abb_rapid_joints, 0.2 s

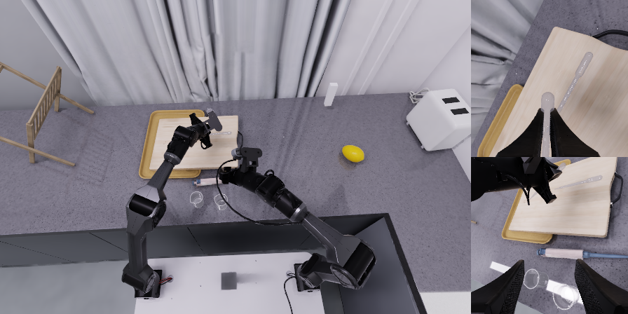R joints 44 76 -72 -6 38 44, 297 -24 205, 59 52 -62, 23 -84 -49, 56. L joints -25 122 -119 6 46 42, 545 65 126, 69 -21 -70, -70 -44 -56, 7. Camera -100 -40 950, 52 -1 -86, -4 -100 -1
T_ROB_R: MoveAbsJ [44.0,76.1,-71.8,-5.7,38.4,43.9], vmax, fine, tool0;
T_ROB_R: g_MoveTo 56.1;
T_ROB_L: MoveAbsJ [-24.7,122.0,-119.4,5.5,46.2,42.3], vmax, fine, tool0;
T_ROB_L: g_MoveTo 6.5;

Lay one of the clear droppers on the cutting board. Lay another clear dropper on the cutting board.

T_ROB_R: MoveAbsJ [47.3,72.1,-62.8,-9.5,33.3,37.1], vmax, fine, tool0;
T_ROB_R: g_MoveTo 61.6;
T_ROB_L: MoveAbsJ [-26.3,122.7,-123.0,1.9,51.9,52.3], vmax, fine, tool0;
T_ROB_L: g_MoveTo 1.1;
